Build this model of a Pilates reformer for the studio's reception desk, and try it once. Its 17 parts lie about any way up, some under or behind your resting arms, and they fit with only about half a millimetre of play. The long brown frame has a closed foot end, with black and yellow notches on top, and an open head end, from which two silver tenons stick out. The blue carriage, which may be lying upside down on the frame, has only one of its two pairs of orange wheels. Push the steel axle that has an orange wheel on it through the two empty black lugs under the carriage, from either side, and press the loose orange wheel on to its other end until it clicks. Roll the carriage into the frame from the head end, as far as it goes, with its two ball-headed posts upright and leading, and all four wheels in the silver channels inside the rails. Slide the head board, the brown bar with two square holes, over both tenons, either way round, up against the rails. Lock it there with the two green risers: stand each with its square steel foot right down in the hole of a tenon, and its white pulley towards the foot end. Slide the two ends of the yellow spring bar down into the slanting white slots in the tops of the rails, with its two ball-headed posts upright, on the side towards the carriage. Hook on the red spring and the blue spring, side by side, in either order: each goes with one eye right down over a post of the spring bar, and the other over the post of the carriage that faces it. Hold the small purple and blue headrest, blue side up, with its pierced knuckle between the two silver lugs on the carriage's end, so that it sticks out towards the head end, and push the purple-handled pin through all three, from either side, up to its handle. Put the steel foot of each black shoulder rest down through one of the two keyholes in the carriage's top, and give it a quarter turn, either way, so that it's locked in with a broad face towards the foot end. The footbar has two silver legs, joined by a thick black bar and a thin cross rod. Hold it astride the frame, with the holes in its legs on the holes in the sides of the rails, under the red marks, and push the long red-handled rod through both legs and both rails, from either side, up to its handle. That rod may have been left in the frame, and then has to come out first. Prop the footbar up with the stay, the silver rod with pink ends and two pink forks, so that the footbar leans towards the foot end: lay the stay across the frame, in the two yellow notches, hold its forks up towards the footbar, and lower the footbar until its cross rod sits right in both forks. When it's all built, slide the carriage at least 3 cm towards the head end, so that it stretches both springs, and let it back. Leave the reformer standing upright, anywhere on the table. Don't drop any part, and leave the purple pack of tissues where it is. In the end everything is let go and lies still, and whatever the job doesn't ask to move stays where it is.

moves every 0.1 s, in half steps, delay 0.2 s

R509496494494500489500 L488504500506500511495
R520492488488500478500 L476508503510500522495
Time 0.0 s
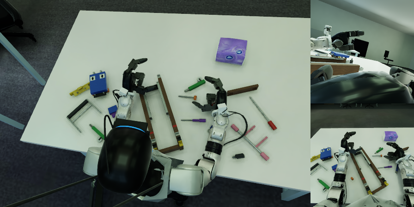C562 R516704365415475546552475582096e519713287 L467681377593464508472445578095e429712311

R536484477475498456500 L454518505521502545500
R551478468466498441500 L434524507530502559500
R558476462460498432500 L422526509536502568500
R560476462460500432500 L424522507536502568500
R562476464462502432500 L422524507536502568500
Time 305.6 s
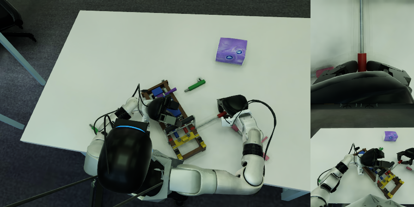C562 R538719344469595507457480588013e544685276 L494695320575546453519417448016e427701324

R496500499
R491500496
R487500494
R484498493
R486498492
R487498494
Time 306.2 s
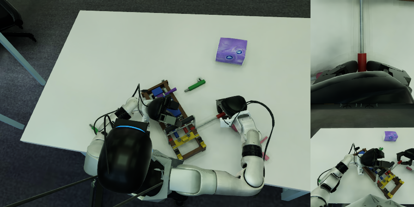C562 R536720343469595507458480588013e544684275 L494695320575546453519417448016e427701324

R485498495
R485500495
R487500494
R487500494
R487500494
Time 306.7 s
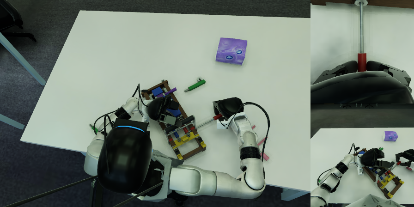C562 R533720341469595507458480588013e544684273 L494695320575546453519417448016e427701324

R487498494
R487498494
R486498492
R486500492
R487500494
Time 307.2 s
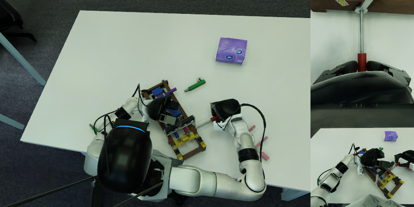C562 R531719340469595507458480588013e545683271 L494695320575546453519417448016e427701324

R485500495
R487500494
R486500492
R486500492
R486500492
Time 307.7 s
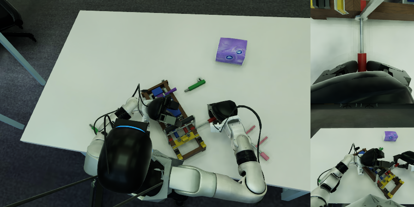C562 R527719339469595507458480588013e545683270 L494695320575546453519417448016e427701324

R486500492
R487502494
R487502494
R489502494
R487502494
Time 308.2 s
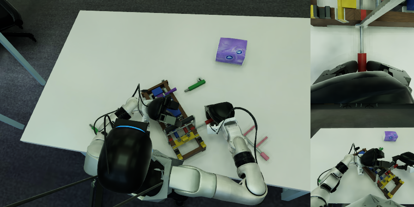C562 R525719337469595507458480589013e545682268 L494695320575546453519417448016e427701324

R491502496
R493500495
R493500497
R496500499
hold
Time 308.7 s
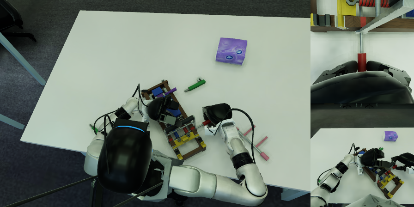C562 R523719336469595507458480589013e544682268 L493695320575546453519417448016e427701324

R496502499
R495502497
R495502497
hold
R500502500
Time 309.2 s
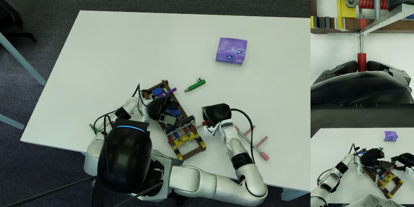C562 R522719336468595507458479589013e544682268 L493695320575546453519417448016e427701324

R500502498
R498502498
R498502498
R498502498
R498502498
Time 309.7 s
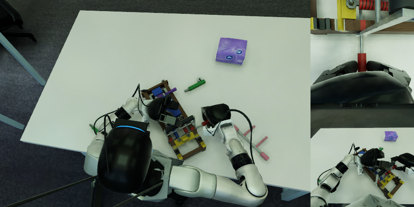C562 R522719336469595508458479588013e544682267 L493695320575546453519417448016e427701324

R498502498
R498502498
R498502498
R498502498
R498502498
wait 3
R500502498
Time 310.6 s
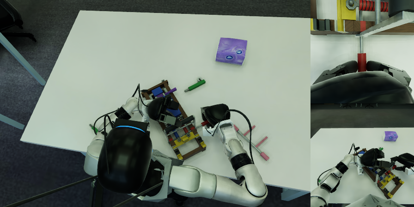C562 R521719336469595508458479588013e544682267 L493695320575546453519417448016e427701324

R498502498
hold
R498502498
R497500496
R495500497
R493498497
R493498497
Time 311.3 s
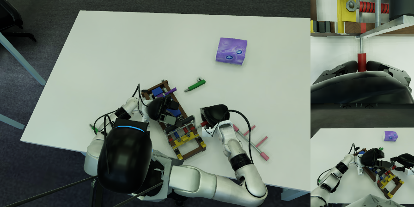C562 R520719335469595508458479588013e544682267 L494695320575546453519417448016e427701324

R493498497
R493498497
R493498497
R495498497
R496496499
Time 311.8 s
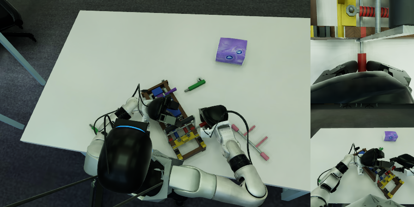C562 R519719335469595507458480589013e544682267 L494695320575546453519417448016e427701324

R498496498
hold
R500496500
R498496500
hold
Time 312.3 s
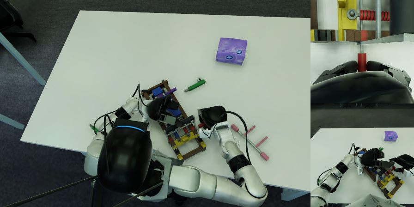C562 R518719334469595507458480588013e544682267 L494695320575546453519417448016e427701324

hold
R498498500
hold
R498498498
R496498499
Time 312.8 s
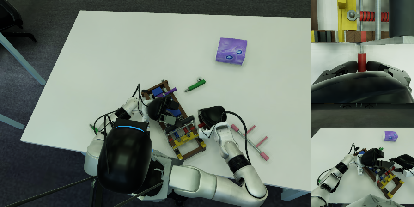C562 R518719334469595507458480589013e544682267 L493695320575546453518417448016e427701324

R496498499
R500500500
hold
hold
hold
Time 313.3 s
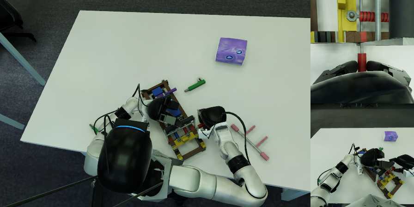C562 R518719334470595507458480589013e544682266 L493695320575546452518417448016e427701324

hold
R505500503
R511500504
R511500504
R507500503
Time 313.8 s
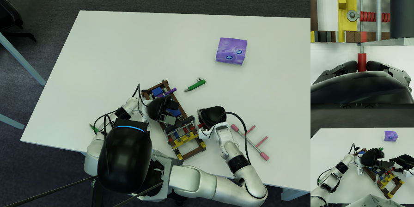C562 R518719334469595507457479588013e544682266 L493695320575546453518417448016e427701324

R507500503
R505500503
R504500501
hold
hold
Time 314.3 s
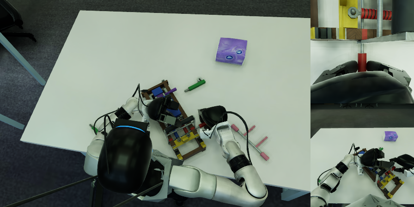C562 R519719334470595507457479588013e544682267 L493695320575546453518417448016e427701324

L498500500502498498490
L496500501
hold
hold
hold
hold
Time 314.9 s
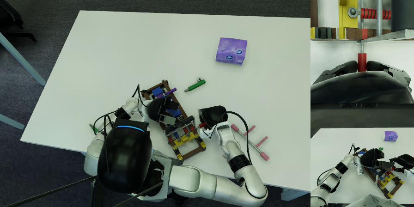C562 R519719334469595507457479588013e544682267 L493695320575546453518417447016e426701324

R500500500
R498500500
hold
R496500499
R494500499
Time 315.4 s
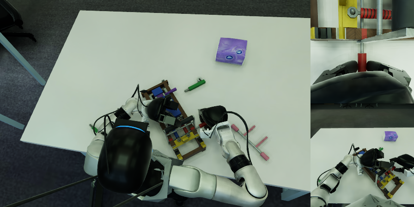C562 R519719334469595507458480588013e544682267 L493695320576546454518417447016e426701324

R491500498
R491500498
R489500496
R489500496
R487500496
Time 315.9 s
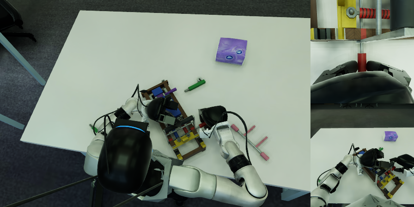C562 R519719334470595507459480589013e544682267 L493695320576546454518417447016e426701324

R487500496
R487500494
R500500500500500500491
hold
hold
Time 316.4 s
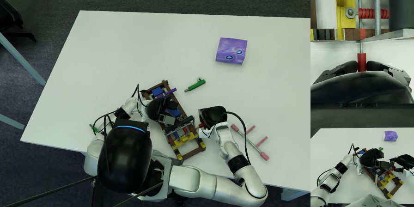C562 R518719334470595508460480590013e544682266 L493695320576546453518417447016e426701324

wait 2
R496500499
R496500499500496500491
R494500499502494502491
R494500499502494502491
R491500498
R491500498
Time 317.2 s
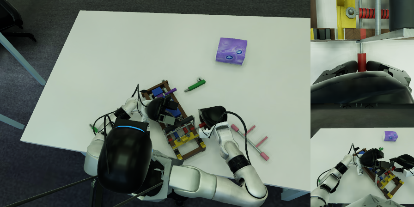C562 R519719334470595508459480589013e544682266 L493695320576546454518417447016e426701324

R489500496
R489500496
R487500494
R487500494
R487500494
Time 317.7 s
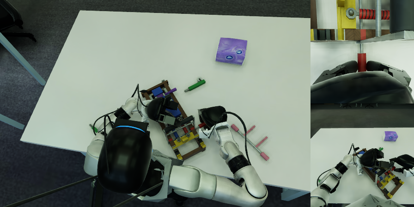C562 R518719334470595508459480589013e544682266 L493695320576546454518417447016e426701324

R487500496
R485500495
R482500493
R482500493
R480500494
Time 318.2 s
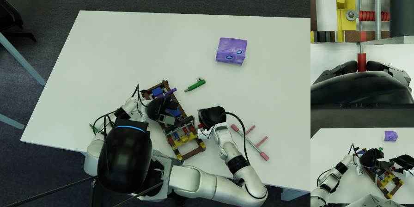C562 R518719333470595508460480589013e544682266 L493695320576546454518417447016e426701324

R500500500500500500491
R500500500
hold
hold
hold
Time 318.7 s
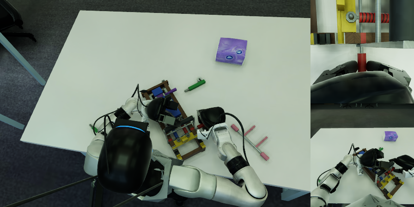C562 R517719333470595508460480589013e544683266 L493695320576546453518417447016e426701324

R505500503
R509500506
R509500504
hold
hold
hold
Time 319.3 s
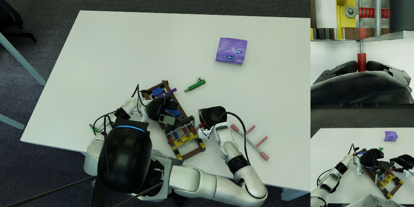C562 R519719334471595508460480589013e544682266 L493695320576546454518417447016e426701324

hold
L500500498500498498490
L499500496502496498490
hold
hold
hold
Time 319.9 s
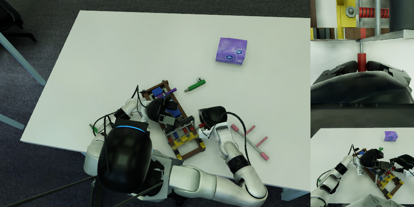C562 R519719334471595508460480589013e544682266 L493695320577545455518417448016e426702323

hold
hold
R498500498 L500498500498500502490
R496500499 L502498500
R496500499 L502498502
L502498502498500502490
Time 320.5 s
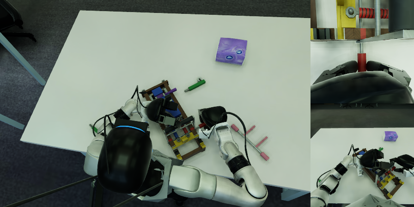C562 R518719334470595508460480589013e544682266 L493695319577546455519417448016e426702323

R496500499 L502498502498502502490
R496500499 L500498502498504500490
R496500499 L498500500500506498490
R496500499 L498502500
R496500499 L498504498503502495490
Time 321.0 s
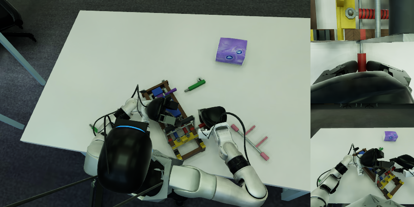C562 R518719334471595508461480590013e544682266 L493694320576546454519417448016e426702324

L497504496
L497502496503498495490
L499502496
L499500496502496500490
L501500496500494502490
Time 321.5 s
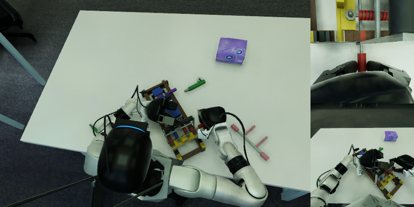C562 R518719333470595508460480590013e544682266 L493695319577544455516417447016e425702323

R498500500 L502498498498494502490
L502496500499496504490
L504496501497500505490
L504498501
L500500502498504500490
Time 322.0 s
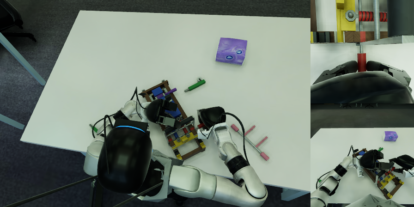C562 R517719333470595508460480589013e544683266 L493695319578546457520417448016e425703322

R500500500 L498500500500506498490
hold
hold
hold
hold
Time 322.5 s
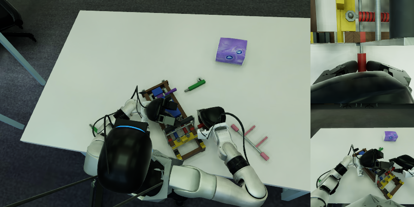C562 R517719333470595508460480589013e544683266 L493694320577545455519417448016e425702323

R500500500
R498500498
hold
R495500497
R495500497
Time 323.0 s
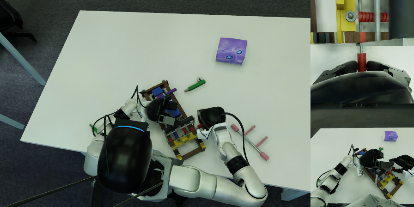C562 R517719333471595508460480590013e544683266 L493695320577545455518417448016e425702323

R493500497
R493500497
R491500496
R491500496
R489500494
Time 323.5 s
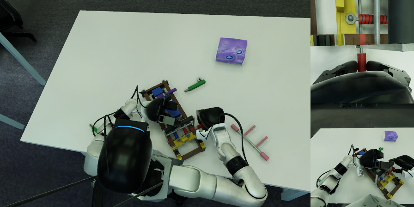C562 R517719333471595508460480590013e544683266 L493695319577545455518417448016e425702323

R487500494
R487500494
R487500494
R493500497
R495500497
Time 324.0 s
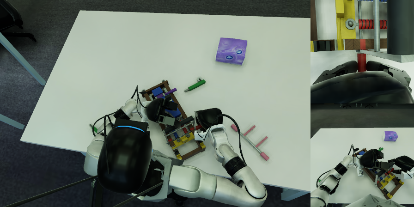C562 R515719332471595508460480590013e544683266 L493695319577545455518417448016e425702323

R496500499
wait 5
R498500498500498502522
R498500498500498502522
R498500498500498500517
R506502501498504498512
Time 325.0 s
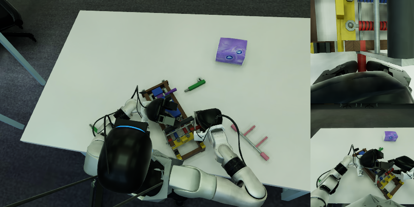C562 R513719332470595508458479588017e544683266 L493695319577545455518417448016e425702323

R508502500498506498509
R506502501500504500507
R502502500500502500506
R502500500500500500506
R502500500500500500506
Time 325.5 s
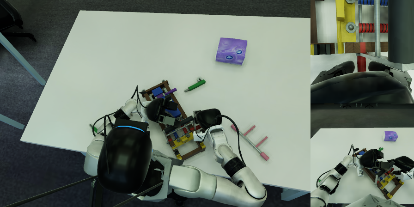C562 R514719332470595508460480589024e544683266 L493695319577545455518417448016e425702323

R502500502500500500505
R502500500500500500505
R500500500500500500505
R500500500500500500505
R500500500500500500505
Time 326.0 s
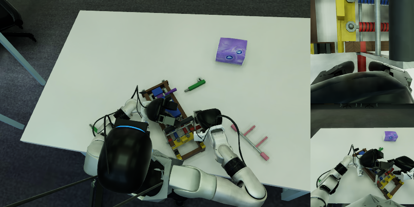C562 R514719332470595509460479589024e544682265 L493695319577545455518417448016e425702323

R504478499500500500505
R508456498500500500505
R542452504501522504508
R571462511500546510508
R602478509501566514508
R613488505501574514507
R618500487499576515506
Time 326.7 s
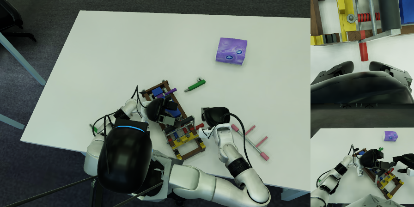C562 R522713332469594512475480595026e544678263 L493695319577545455518417448016e425702323

R617504475499576515505
R614512456495576517505
R612512446495576517505
R605516431493576518505
R599516420493574518505
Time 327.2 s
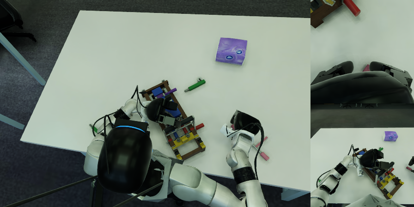C562 R548716325468591527538486592027e541681255 L493695319577545455518417448016e425702323

R580516419495564515505
R567514424494556513505
R546508444496540509505
R533506459497530507505
R518504476499516504505
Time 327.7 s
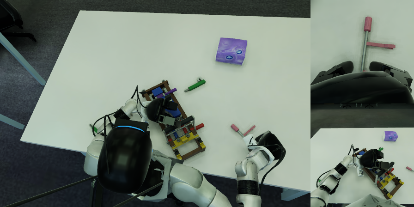C562 R564720309472588537575496566027e537685248 L493695319577545455518417448016e425702323

R510502486498508502505
R505500493498502500505
R503502493498502500505
R503502493498502498505
R503502493498502498505
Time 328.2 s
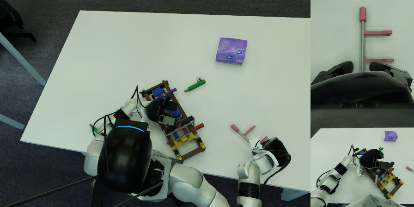C562 R566720307472588539579498561027e537685247 L493695319577545455518417448016e425702323

R503500495498502498505
R504498499500500498505
R502500500500500498505
R502500500500500500505
R502500500500500500505
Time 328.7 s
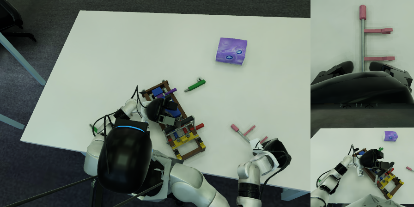C562 R567720306473588539580498560027e537685247 L493695319577545455518417448016e425702323

R502500500500500500505
R500500500500500500505
R500500500500500500505
R503504495500500500505
R508508490500500500505
R513514483500500500505
R515514483500500500505
R515514483500500500505
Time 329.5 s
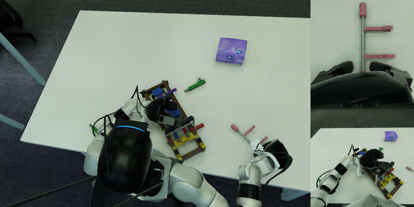C562 R568722305473588538580498560027e536685246 L493695319577545455518417448016e425702323

R510508490500500500505
R508508490500500500490
R506508491500500500490
R508510488500500500493
R508508490
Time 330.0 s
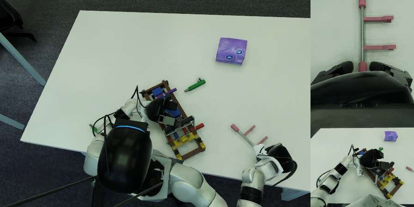C562 R570724302473588538580498560025e535686245 L493695319577545455518417448016e425702323

R507506493
R507506493
R503506493
R501504496
R502502498500500500479
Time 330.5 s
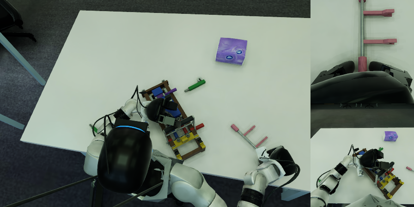C562 R571725301473588538579498561023e534686244 L493695319577545455518417448016e425702323

R502502498500500500479
R500502498500500500487
R500502498500502500491
R500502498498502500491
R498502498498500500491
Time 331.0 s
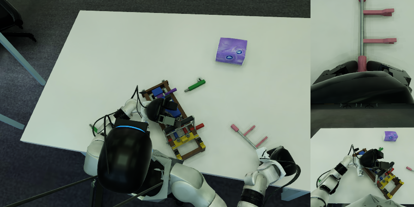C562 R572725301473588539579497561013e534686244 L493695319577545455518417448016e425702323

hold
hold
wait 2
R498478500
R496454501
R465424511512474498491
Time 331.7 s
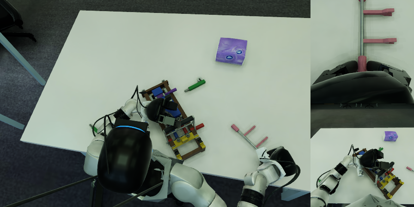C562 R571725300473589537579499561013e534685243 L493695319577545455518417448016e425702323

R436408525526450495491
R411414535535432493491
R404424543539424490491
R400444540537422491491
R399456536535420491491
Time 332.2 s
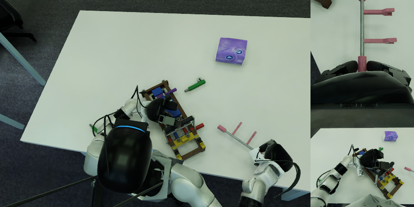C562 R559711303463585538556487582013e530683238 L493695319577545455518417448016e425702323

R396470532535420493491
R398478530536422495491
R397494528534422496491
R399502528531424494491
R411514523528434497491
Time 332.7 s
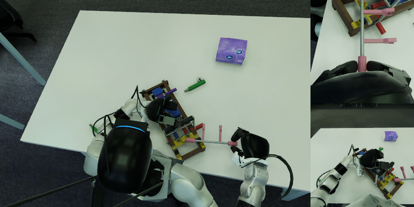C562 R539705309448579533507466594013e528687238 L493695319577545455518417448016e425702323

R420524518524442497491
R443522511518458501491
R459518508513470502491
R476508505509484502491
R486500503505492505491
